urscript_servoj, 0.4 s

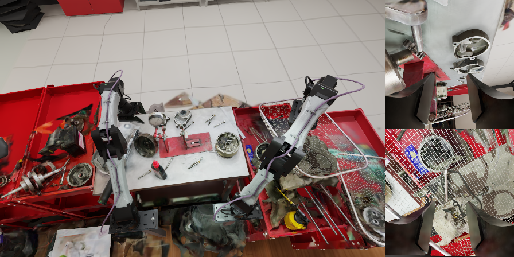R joints -44 113 124 -83 -1 -17, 279 -511 226, 23 -20 -95, -46 -89 8, 48. L joints 4 143 143 -88 14 -74, 477 186 110, 5 -24 -97, 97 -21 10, 50. Camera -130 -44 974, 51 -2 -86, -9 -100 -3
servoj([-0.7702, 1.9717, 2.1638, -1.4507, -0.0138, -0.2993]) # right
rq_move(113) # right
servoj([0.0615, 2.4915, 2.4935, -1.5362, 0.2468, -1.2870]) # left
rq_move(108) # left

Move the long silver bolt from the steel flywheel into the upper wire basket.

servoj([-0.7691, 2.0209, 2.2475, -1.5667, -0.0053, -0.2915]) # right
rq_move(109) # right
rq_move(107) # left
